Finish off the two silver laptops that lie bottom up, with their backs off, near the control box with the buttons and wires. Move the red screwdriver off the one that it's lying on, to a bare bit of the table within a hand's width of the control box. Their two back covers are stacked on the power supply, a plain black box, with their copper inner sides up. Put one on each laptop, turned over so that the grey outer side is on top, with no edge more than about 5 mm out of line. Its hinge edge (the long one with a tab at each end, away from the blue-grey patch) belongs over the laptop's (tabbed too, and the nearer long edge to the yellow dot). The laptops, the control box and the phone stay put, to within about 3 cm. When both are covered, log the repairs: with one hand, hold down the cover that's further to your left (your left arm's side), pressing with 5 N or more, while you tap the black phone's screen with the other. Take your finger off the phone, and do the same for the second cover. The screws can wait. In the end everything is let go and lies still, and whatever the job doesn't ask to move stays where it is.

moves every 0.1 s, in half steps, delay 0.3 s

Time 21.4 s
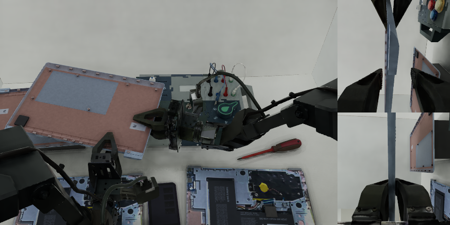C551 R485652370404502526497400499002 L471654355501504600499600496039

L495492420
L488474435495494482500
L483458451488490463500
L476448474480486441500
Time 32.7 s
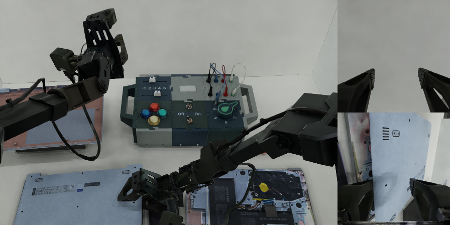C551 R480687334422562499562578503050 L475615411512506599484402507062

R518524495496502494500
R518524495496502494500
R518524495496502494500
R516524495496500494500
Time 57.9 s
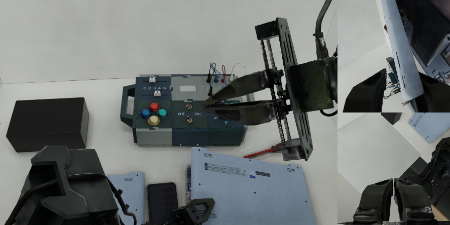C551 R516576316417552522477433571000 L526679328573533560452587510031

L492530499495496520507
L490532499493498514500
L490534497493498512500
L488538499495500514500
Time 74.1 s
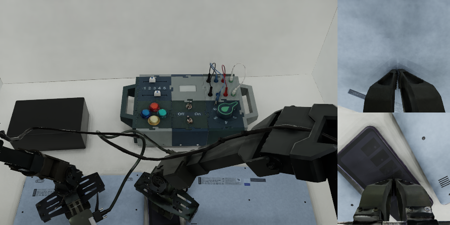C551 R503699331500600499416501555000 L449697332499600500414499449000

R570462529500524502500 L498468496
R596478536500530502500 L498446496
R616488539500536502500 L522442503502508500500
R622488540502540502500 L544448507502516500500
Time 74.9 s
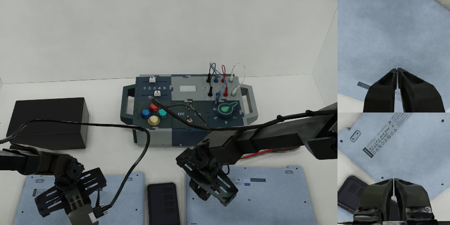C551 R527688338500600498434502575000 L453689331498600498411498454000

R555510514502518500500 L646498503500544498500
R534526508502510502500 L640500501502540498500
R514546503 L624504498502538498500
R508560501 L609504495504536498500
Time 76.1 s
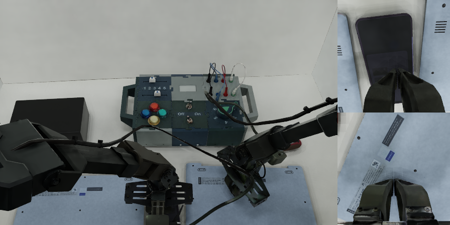C551 R547698344499600500452499588000 L499694331498600499400498504000

R502526498 L510518503
R502526498 L510516503
R502526498 L512512503
R502526498 L510510503
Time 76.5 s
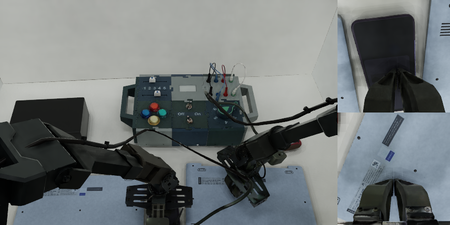C551 R547698344499600500452499588000 L499699331498600499400498504000

R502526498 L510512505
R502526498 L510514503
R502526498 L510514501
R502526498 L510514501
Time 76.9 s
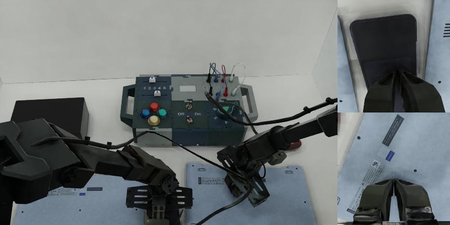C551 R547698344499600500452499588000 L499700331498600500400498504000

R502526498 L510514501
R502526498 L508514503
R502526498 L508514503
R502526498 L508514501
R502526498 L508514501
R502526498 L508514501
R502526498 L508514501
R502526498 L508514501
R502526498 L508514501
R502526498 L508514501
R502526498 L508514501
R502526498 L508494501
R502526498 L508476501
R502526498 L508450501502502498525
R502526498 L508424501502502498525
R502502498 L512404505504502496540
R502480498 L512400503504502496528
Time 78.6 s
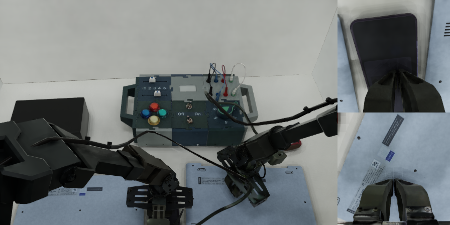C551 R547698344499600500452499588000 L499699331497600499400497504004

R502450498498500498527 L514410503504502494515
R500422500500500498527 L514422505504502494500
R496404504502498500540 L514444503504502494500
R494396504502498502526 L516458503502502494500
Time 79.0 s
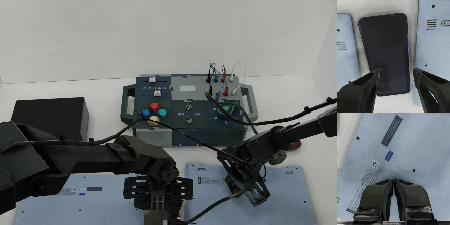C551 R547696343499600499452500588004 L498686331497600499400497504048

R492406507502498502514 L514472503
R490420507 L514478505504504496500
R490450507 L514480505504504496500
R490474507 L514480505504502496500
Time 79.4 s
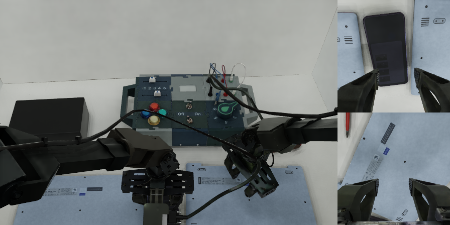C551 R548681342500600498453501588048 L498680331497600499400497504049

R490498507 L514482505504502494500
R489510509 L514482505504502494500
R492510507 L514482505504502494500
R494508504 L514482505504502494500
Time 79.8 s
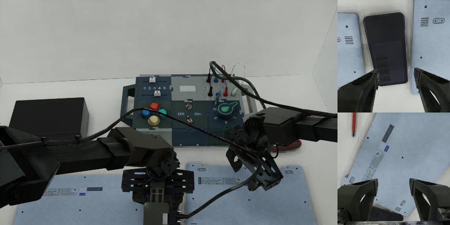C551 R548674342500600498453502588049 L499679331497600499400497504049

R496504502 L514482505504502494500
R496504500 L514482505504502494500
R496502500 L514482505504502494500
R496502500 L514482505504502494500
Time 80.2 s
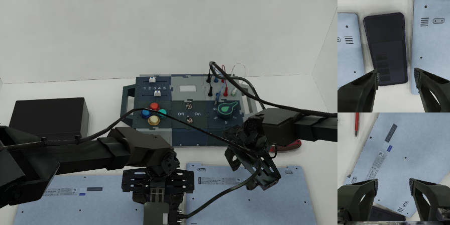C551 R547675343499600500453500588049 L499679331497600498400497504049

R496502500 L510488503
R496502500 L508492503
R496502500 L504496500
L504496500
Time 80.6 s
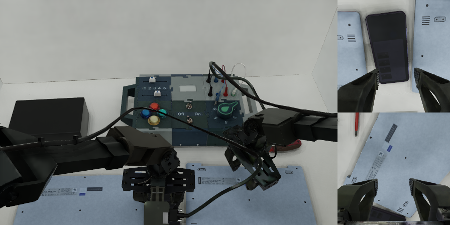C551 R547675343499600500453500588049 L499678331498600500400498504049

L502496500
L502496500
L502496500
R498498504
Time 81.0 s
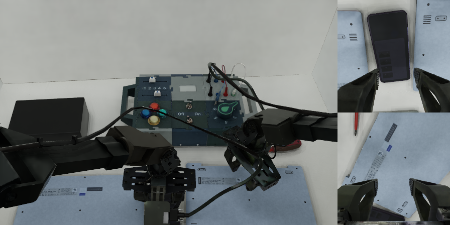C551 R547676343500600499452501588049 L500678331499600500400499505049

R498498504
hold
hold
hold
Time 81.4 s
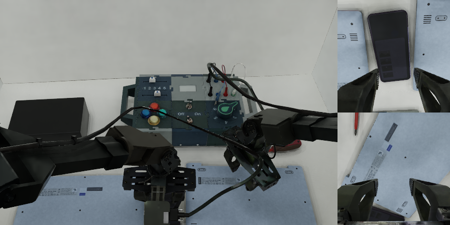C551 R547676343500600499452501588049 L500677331499600500400499505049

hold
hold
hold
hold
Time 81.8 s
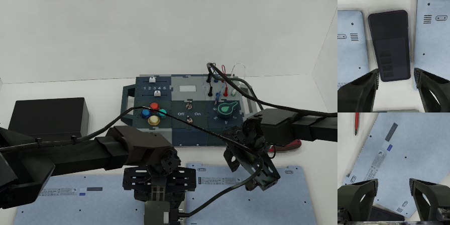C551 R547676343500600499452501588049 L500677331499600500400499505049

hold
hold
hold
hold
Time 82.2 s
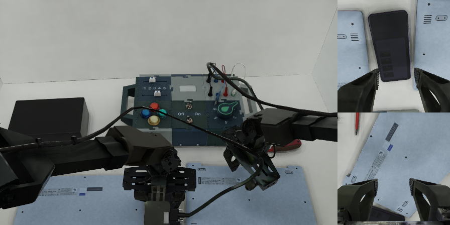C551 R547676343499600499452500588049 L500677331499600500400499505049

done
